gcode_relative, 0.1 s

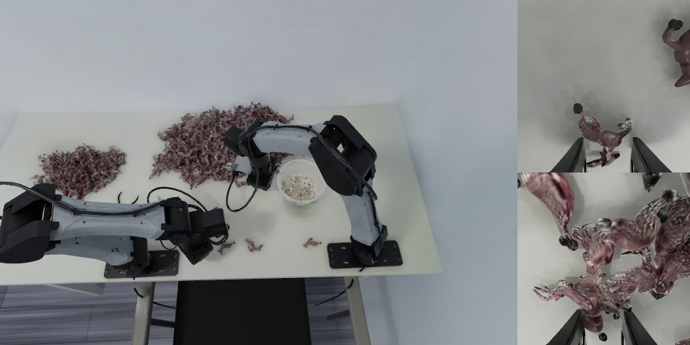R 228 -44 14, -4 -12 -99, 93 -37 0, 25. L 31 154 16, 0 0 -100, -79 -62 0, 30. Camera -179 -17 837, 48 -1 -88, -4 -100 -1

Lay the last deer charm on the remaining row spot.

T1 G91 G1 X0.0 Y0.0 Z0.0 A0.0 B0.0 C0.0 S18.5
T2 G91 G1 X0.0 Y0.0 Z0.0 A0.0 B0.0 C0.0 S30.3
